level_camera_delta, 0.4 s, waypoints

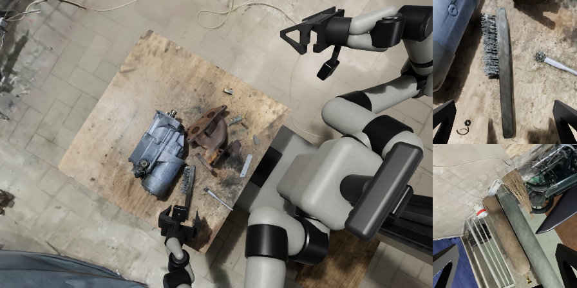R 190 608 324, -68 62 40, -72 -43 -55, 89. L -114 916 -165, 12 80 59, 98 1 -21, 89. Camera 1021, 0 100 7, 100 0 0

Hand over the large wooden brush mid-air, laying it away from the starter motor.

R501499502500500500500 L501504484496494499500
